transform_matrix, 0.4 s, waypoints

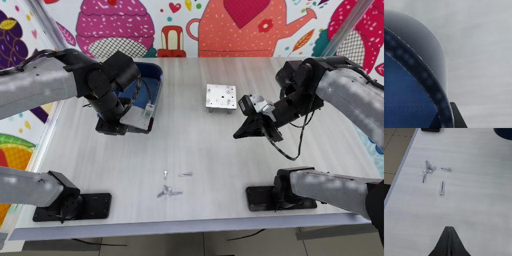R 125 -157 174, -15 78 -61, 99 17 -2, 0. L 193 158 112, 11 -3 -99, -98 16 -11, 3. Camera -123 -12 609, 53 -5 -85, -5 -100 3
right matrix: -0.087 0.986 -0.146 0.125 0.605 0.168 0.778 -0.157 0.792 -0.021 -0.611 0.174; gripper: 0.000
left matrix: -0.164 -0.980 0.108 0.193 -0.986 0.161 -0.032 0.158 0.014 -0.112 -0.994 0.112; gripper: 0.003

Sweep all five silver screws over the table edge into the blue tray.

right matrix: -0.086 0.986 -0.146 0.125 0.604 0.168 0.779 -0.157 0.793 -0.021 -0.609 0.174
left matrix: -0.515 -0.854 0.070 0.116 -0.857 0.514 -0.037 0.141 -0.004 -0.079 -0.997 0.101; gripper: 0.000
